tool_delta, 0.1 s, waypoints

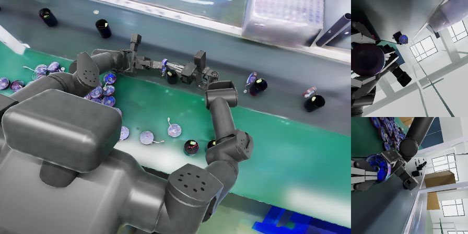R -15 835 491, -87 19 45, 48 20 85, 2. L -44 831 491, 95 -20 -25, -29 -87 -41, 60. Camera 921, 1 96 29, 100 -1 0

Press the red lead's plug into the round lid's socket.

R504493508502501499498 L494501509498499498459
